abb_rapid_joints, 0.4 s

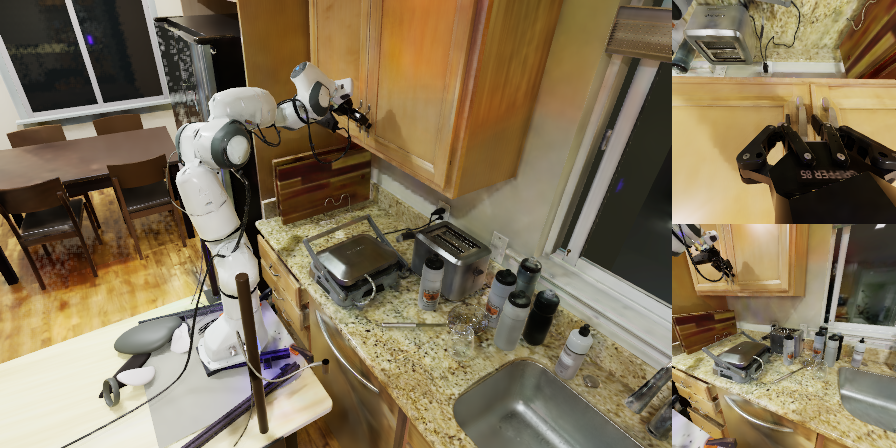R joints -8 -14 31 -112 -22 146 39, 618 248 593, 76 0 -64, 0 100 1, 40. Camera -223 -925 1085, 44 72 -54, 85 -52 0
MoveAbsJ [-8.3,-13.7,31.0,-112.1,-21.8,145.8,38.8], vmax, fine, tool0;
g_MoveTo 39.8;

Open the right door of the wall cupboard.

MoveAbsJ [-8.3,-14.0,31.1,-112.4,-22.4,145.9,39.3], vmax, fine, tool0;
g_MoveTo 0.0;
